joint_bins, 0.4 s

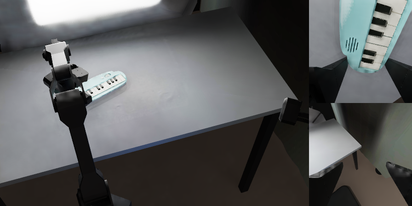R joints 1 69 74 -44 1 0, 350 -246 288, 77 0 -64, 1 -100 2, 85. L joints 40 122 96 -64 0 60, 313 509 44, 0 0 -100, -35 -94 0, 66. Camera -369 -62 1094, 58 22 -78, 35 -94 0

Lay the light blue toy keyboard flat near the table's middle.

128 128 128 128 128 128 253 101 169 197 100 128 140 79
